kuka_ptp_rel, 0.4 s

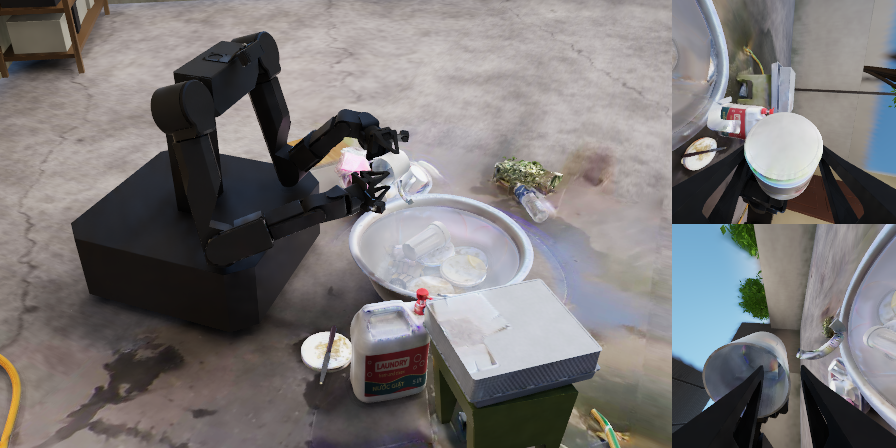R joints -20 13 34 -96 -112 -8 18, 470 34 418, 59 80 11, 9 7 -99, 42. L joints 19 3 -2 117 72 54 -53, 477 78 456, 72 -65 -23, 16 -16 97, 75. Camera 871 -1465 1331, -28 78 -56, 94 34 0

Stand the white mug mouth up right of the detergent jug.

R: PTP_REL {A1 -0.15, A2 0.00, A3 0.06, A4 0.05, A5 -0.20, A6 -0.08, A7 0.29}
R: GRIP(0.0)
L: GRIP(34.8)
